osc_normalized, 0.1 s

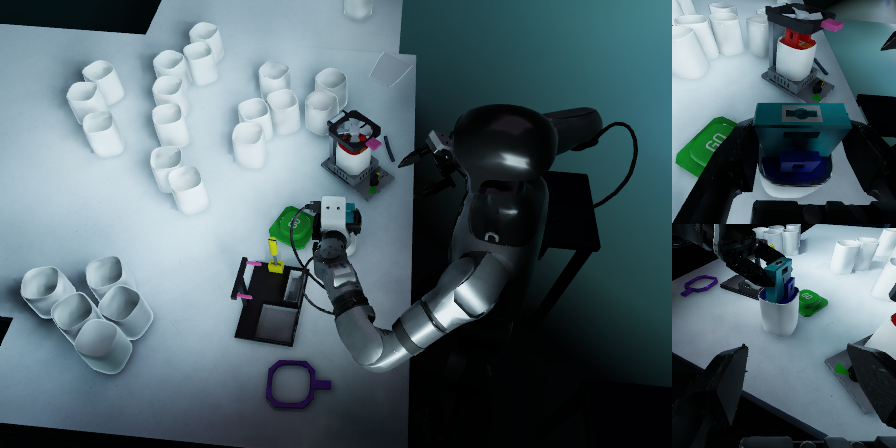R 175 -167 137, 70 60 -38, 65 -76 -1, 79. L 292 -43 121, 23 -91 -35, -96 -27 8, 63. Camera 58 608 1090, 20 -53 -83, -94 -35 0

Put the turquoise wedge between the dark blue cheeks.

[0.000, 0.000, 0.000, 0.000, 0.000, 0.000, -1.00, -0.005, -0.003, -0.022, 0.008, -0.026, -0.003, -0.28]
